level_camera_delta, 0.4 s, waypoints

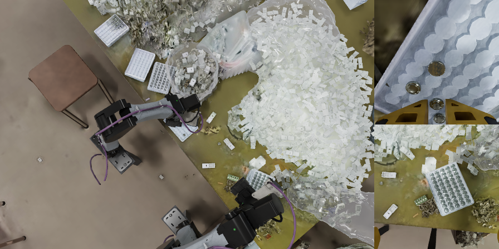R 224 1036 -33, 36 86 36, 69 1 -72, 93. L -48 1340 282, 0 100 4, -20 4 -98, 10. Camera 1357, 0 98 19, 100 0 0

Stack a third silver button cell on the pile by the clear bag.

R500500500 L509462501504495491495
